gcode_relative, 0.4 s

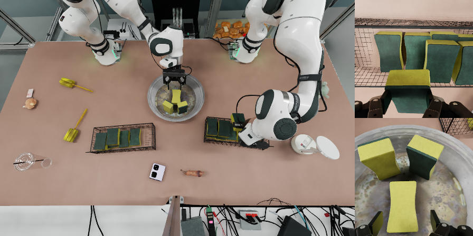R 323 -4 84, 47 -3 -88, -5 -100 1, 76. L 593 363 154, -34 2 -94, -10 -100 1, 57. Camera 829 25 931, -34 -1 -94, 0 100 -1

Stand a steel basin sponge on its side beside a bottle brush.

T1 G91 G1 X0.1 Y-1.5 Z0.5 A-0.1 B-0.1 C-0.1 S76.7
T2 G91 G1 X2.4 Y2.7 Z-1.1 A-0.2 B0.6 C-0.3 S16.4
